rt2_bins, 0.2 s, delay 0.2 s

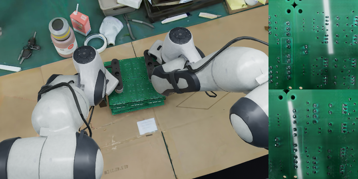R 542 -154 22, 1 5 -100, 99 -10 1, 88. L 561 100 24, -1 -7 -100, -99 10 1, 88. Camera 81 108 1266, 35 -10 -93, -28 -96 0

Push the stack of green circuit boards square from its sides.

0 128 135 128 129 128 130 0 127 122 129 126 128 129 0
